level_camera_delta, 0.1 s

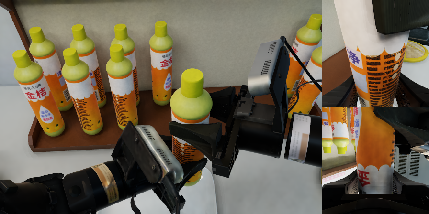R 30 279 247, -89 17 41, -42 -1 -91, 45. L 42 367 245, 85 21 49, 50 0 -87, 42. Camera 550, -1 72 69, 100 1 0

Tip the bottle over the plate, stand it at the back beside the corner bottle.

R501501501500500500455 L501498500500500500535
